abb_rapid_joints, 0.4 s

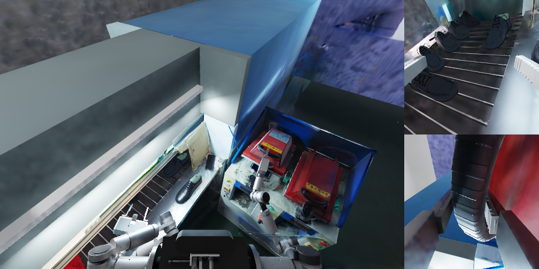R joints 125 -78 -109 -96 -52 49 143, 616 -416 386, 89 -41 22, 17 -14 -97, 27. L joints -125 -128 -38 -124 127 -110 -47, 331 401 174, 94 -1 -35, -12 -95 -29, 92. Camera -52 8 1267, 68 0 -73, 0 -100 0
T_ROB_R: MoveAbsJ [124.6,-77.7,-109.1,-95.6,-51.8,48.9,143.0], vmax, fine, tool0;
T_ROB_R: g_MoveTo 26.6;
T_ROB_L: MoveAbsJ [-125.4,-128.0,-38.2,-124.4,127.1,-109.6,-46.5], vmax, fine, tool0;
T_ROB_L: g_MoveTo 92.0;

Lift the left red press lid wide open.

T_ROB_R: MoveAbsJ [126.2,-77.6,-108.1,-96.8,-48.1,50.0,139.2], vmax, fine, tool0;
T_ROB_R: g_MoveTo 0.0;
